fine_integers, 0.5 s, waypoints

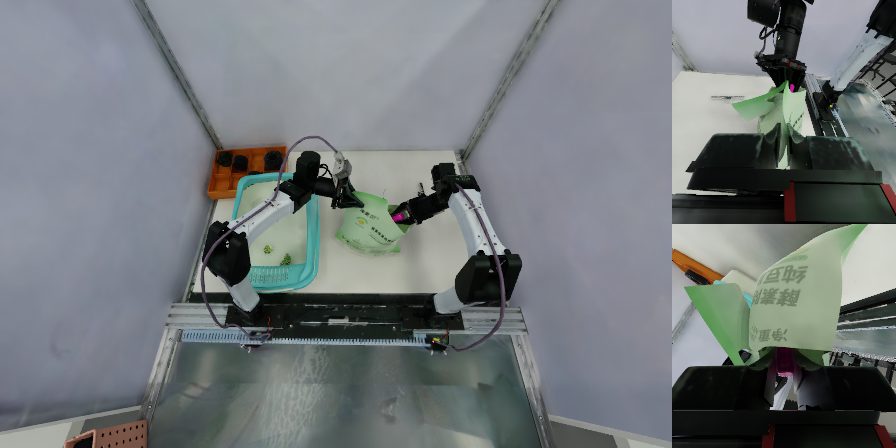R 271 -169 226, 13 59 -80, -85 -36 -40, 20. L 301 -58 279, -14 -98 -14, -98 12 16, 10. Camera -162 -7 970, 49 3 -87, 2 -100 -3
27144,-16909,22647,-21687,12770,2585,2046,30143,-5787,27929,12826,-12612,9311,995

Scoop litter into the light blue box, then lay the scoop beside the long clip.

27603,-16542,22452,-24191,5600,114,0,30710,-6483,27767,12982,-12781,9698,40
